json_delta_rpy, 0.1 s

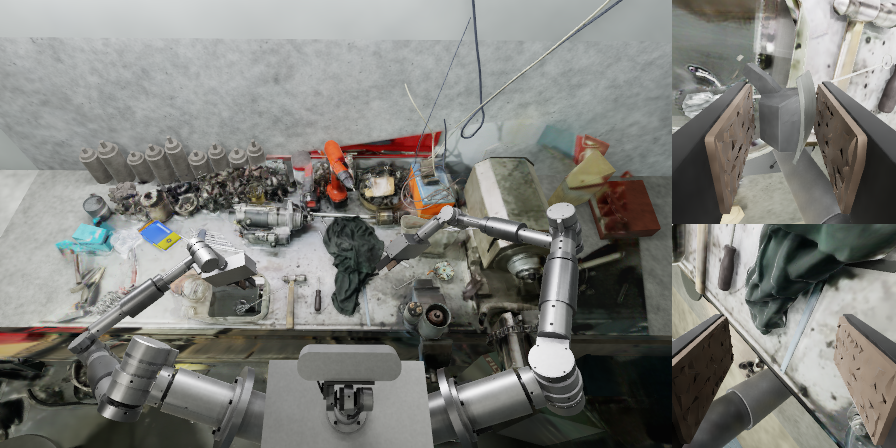R 491 -149 140, -23 61 -76, 36 -67 -65, 50. L 419 321 145, 6 -31 -95, 16 -94 31, 28. Camera -159 18 1373, 56 0 -83, 0 -100 0

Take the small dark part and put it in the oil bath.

{"right": {"position": {"x": 3.7, "y": -15.0, "z": -5.9}, "rotation": {"roll": -4.8, "pitch": 4.4, "yaw": -6.1}, "grip": 0.63}, "left": {"position": {"x": -3.9, "y": 24.0, "z": -6.0}, "rotation": {"roll": 4.8, "pitch": 0.7, "yaw": 0.0}, "grip": 0.00}}
